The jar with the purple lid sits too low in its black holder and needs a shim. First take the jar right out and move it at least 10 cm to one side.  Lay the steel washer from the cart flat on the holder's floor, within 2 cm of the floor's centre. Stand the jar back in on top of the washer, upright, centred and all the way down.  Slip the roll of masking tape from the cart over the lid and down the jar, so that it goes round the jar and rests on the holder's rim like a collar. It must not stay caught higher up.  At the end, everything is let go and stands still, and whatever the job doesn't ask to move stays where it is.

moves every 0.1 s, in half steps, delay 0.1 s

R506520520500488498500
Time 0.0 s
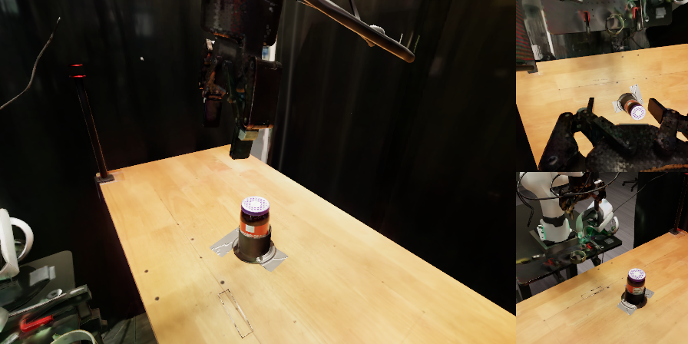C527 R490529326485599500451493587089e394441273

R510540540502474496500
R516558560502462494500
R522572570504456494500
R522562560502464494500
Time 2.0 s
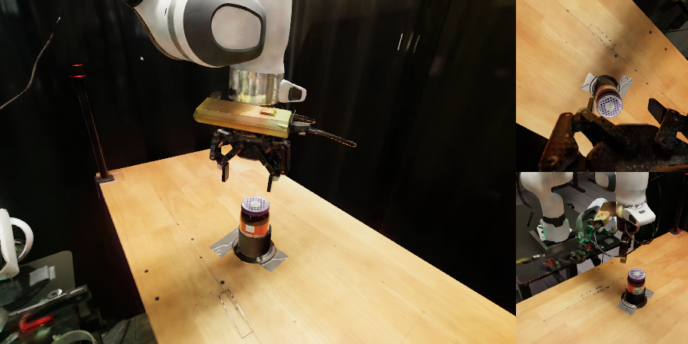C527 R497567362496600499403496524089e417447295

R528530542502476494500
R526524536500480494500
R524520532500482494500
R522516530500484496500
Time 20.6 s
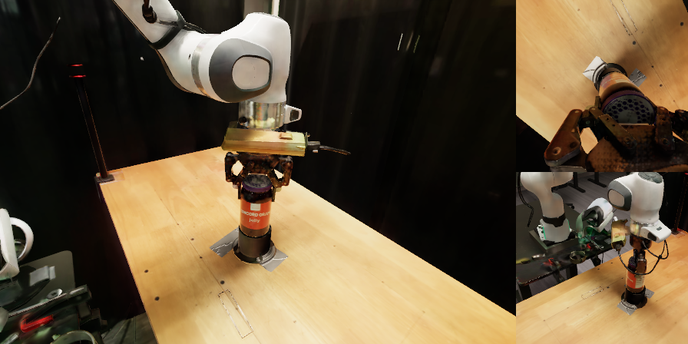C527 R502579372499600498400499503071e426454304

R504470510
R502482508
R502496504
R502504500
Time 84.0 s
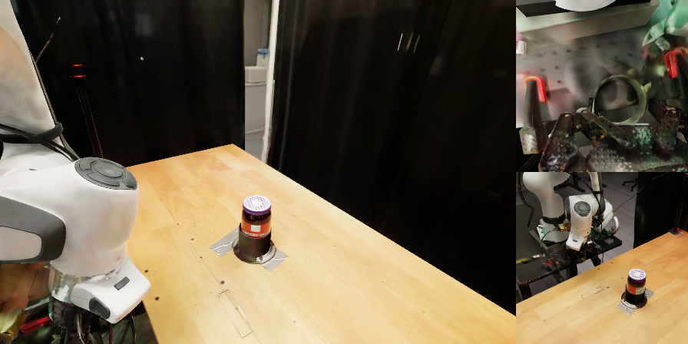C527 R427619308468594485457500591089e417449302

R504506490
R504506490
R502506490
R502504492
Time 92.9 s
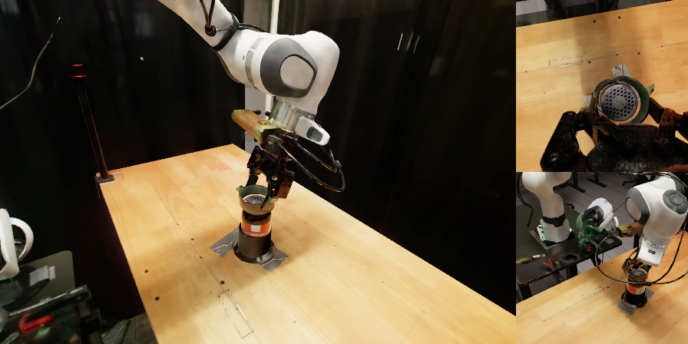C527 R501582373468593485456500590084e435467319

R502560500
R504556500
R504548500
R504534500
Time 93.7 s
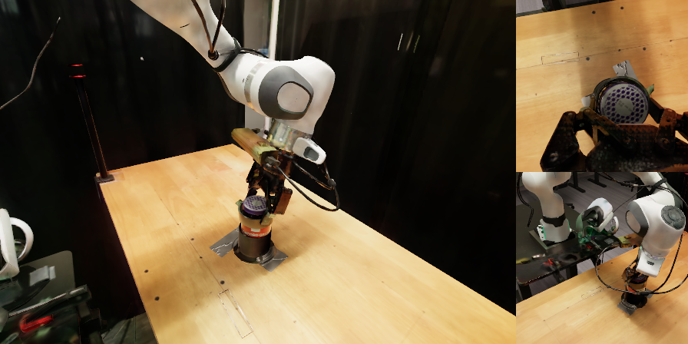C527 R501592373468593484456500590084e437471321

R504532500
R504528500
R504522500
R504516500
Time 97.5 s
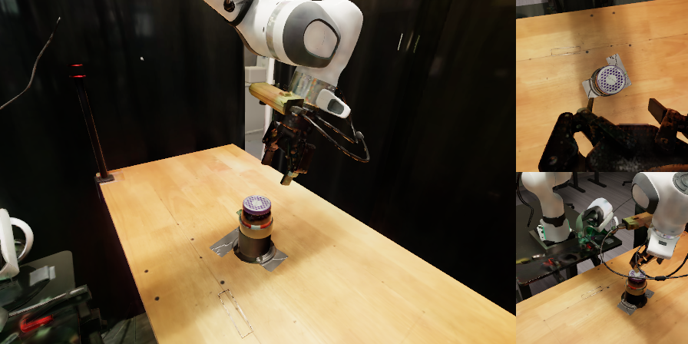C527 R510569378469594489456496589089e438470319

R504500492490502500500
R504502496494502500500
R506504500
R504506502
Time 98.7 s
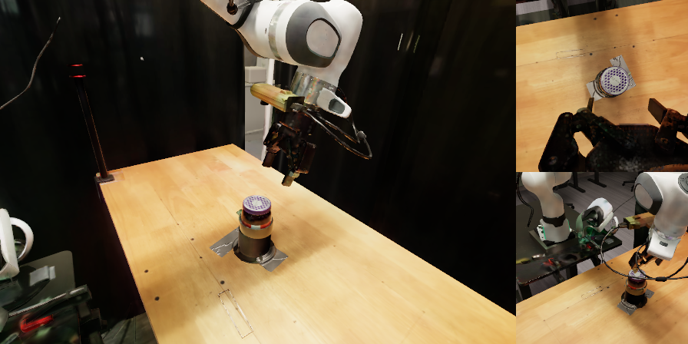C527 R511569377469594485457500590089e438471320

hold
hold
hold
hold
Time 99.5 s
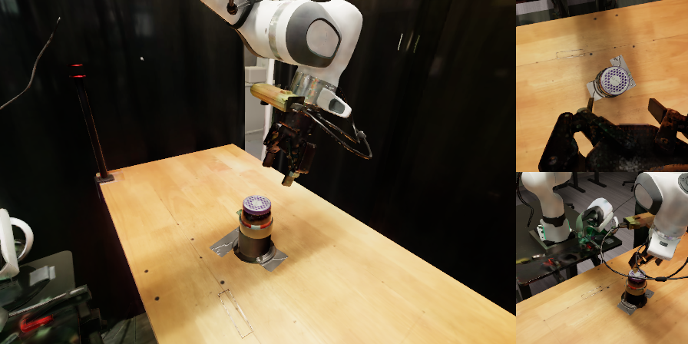C527 R511569377469594485457500590089e438471320

done
